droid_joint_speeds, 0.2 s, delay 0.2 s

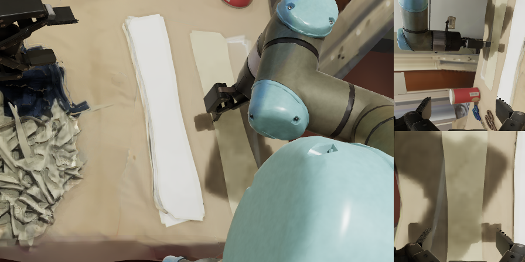R joints 69 -92 136 -135 -90 -27, 390 -309 46, 0 0 -100, -11 99 0, 88. L joints 57 -73 140 -229 -126 -79, 416 -2 233, 32 -91 -27, -9 25 -96, 87. Camera 3 2 858, 39 -25 -89, -10 -97 23

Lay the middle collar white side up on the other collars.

[0.00, 0.08, 0.04, -0.12, 0.00, 0.00, 0.00, 0.00, 0.00, 0.00, 0.00, 0.00, 0.00, 0.00]
